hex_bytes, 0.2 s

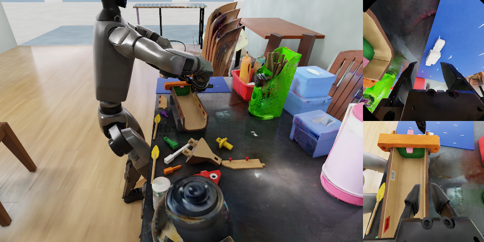R 60 403 867, -15 74 66, 98 2 20, 20. L 11 460 1101, 41 91 0, -26 12 96, 48. Camera 519, 0 54 84, 100 0 0

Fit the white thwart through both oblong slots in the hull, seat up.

81180B7EB7EE810800BF680382D82F80A78F9086B4
